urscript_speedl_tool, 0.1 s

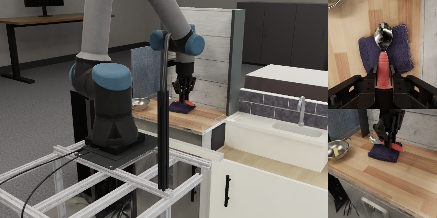R 84 430 1414, 0 100 0, 66 0 75, 20. Camera 482, 0 32 95, 100 0 0

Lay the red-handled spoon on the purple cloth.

speedl(in_tool([0.003, 0.002, 0.007, 0.00, 0.00, 0.00]), a=5)
rq_move(255)
